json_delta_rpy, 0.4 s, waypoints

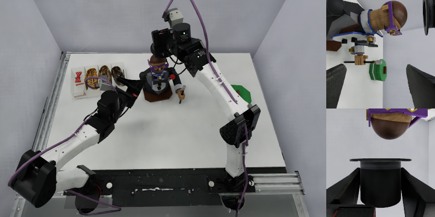R 490 -10 352, 86 40 -31, -41 91 1, 70. L 348 90 240, 93 -34 -15, 1 -36 93, 91. Camera -170 17 962, 50 -3 -87, -2 -100 3

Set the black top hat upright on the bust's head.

{"right": {"position": {"x": 0.4, "y": 20.0, "z": -12.0}, "rotation": {"roll": -0.9, "pitch": 0.9, "yaw": 2.3}, "grip": 0.31}, "left": {"position": {"x": 0.2, "y": 0.0, "z": -0.4}, "rotation": {"roll": 0.1, "pitch": 0.3, "yaw": 0.0}, "grip": 1.00}}
